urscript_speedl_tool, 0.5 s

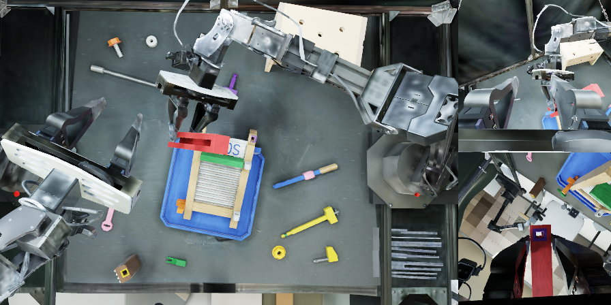R -76 614 60, -41 45 -79, 79 60 -7, 29. L -134 419 70, 31 59 75, 91 5 -42, 44. Camera 859, 2 100 5, 100 -2 0

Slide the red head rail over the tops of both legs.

speedl(in_tool([-0.030, -0.015, -0.023, 0.09, -0.27, 0.65]), a=5) # right
rq_move(254) # right
speedl(in_tool([0.000, 0.000, 0.000, 0.00, 0.00, 0.00]), a=5) # left
rq_move(69) # left
